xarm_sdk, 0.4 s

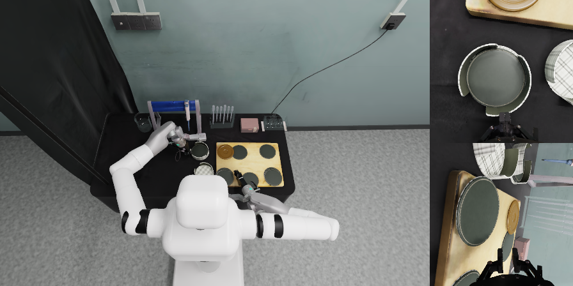R 352 -167 78, 82 35 -45, 40 20 89, 15. L 496 116 43, 5 -28 -96, -98 -20 0, 0. Camera -153 -29 1329, 49 -1 -87, 2 -100 2
right.set_servo_cartesian([351.5, -167.2, 77.8, 116.5, 1.2, 113.9])
right.set_gripper_position(182)
left.set_servo_cartesian([495.6, 115.8, 43.1, 179.7, -16.3, -78.2])
left.set_gripper_position(0)

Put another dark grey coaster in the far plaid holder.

right.set_servo_cartesian([272.9, -246.2, 60.4, 115.1, 0.3, 95.4])
right.set_gripper_position(244)
left.set_servo_cartesian([495.6, 116.7, 44.4, 180.1, -16.0, -78.2])
